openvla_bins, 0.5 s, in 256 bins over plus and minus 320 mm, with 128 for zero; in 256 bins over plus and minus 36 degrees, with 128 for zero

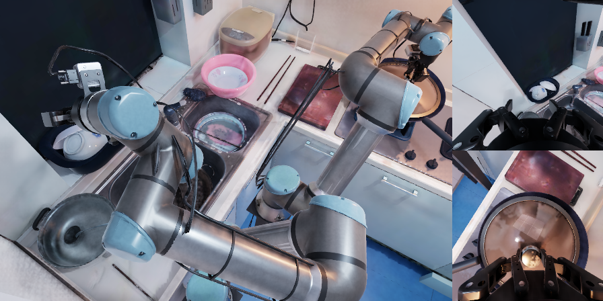R 786 -310 1287, 0 50 86, 1 -86 50, 48. L -327 -82 663, -63 -9 77, 77 -24 59, 88. Camera 1315, 0 -56 -83

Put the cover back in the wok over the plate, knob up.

127 129 129 128 130 127 23 128 128 128 128 128 128 255
